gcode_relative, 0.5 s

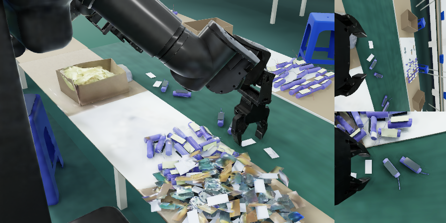R 481 -249 9, 0 -1 -100, 99 -17 1, 67. L 424 262 151, 66 -17 -73, -24 -97 0, 105. Camera -246 -875 655, 49 71 -51, 82 -57 0

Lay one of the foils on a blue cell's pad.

T1 G91 G1 X0.1 Y-0.3 Z-7.3 A0.1 B0.1 C0.0 S63.2
T2 G91 G1 X0.0 Y0.0 Z0.0 A0.0 B0.0 C0.0 S105.1
